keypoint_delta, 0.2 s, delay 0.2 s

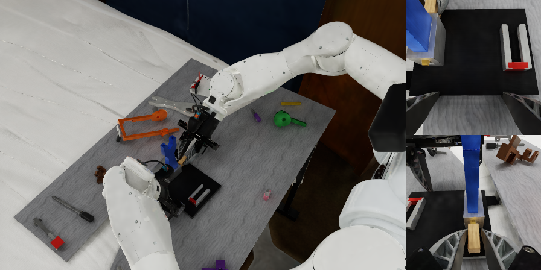R -56 864 600, -51 61 -61, -76 1 65, 24. L -100 880 472, 27 91 31, 76 0 -65, 80. Camera 1038, 0 78 63, 100 0 0

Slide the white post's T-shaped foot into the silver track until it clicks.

R514474524510508500501505503 L500500500504500498498499504
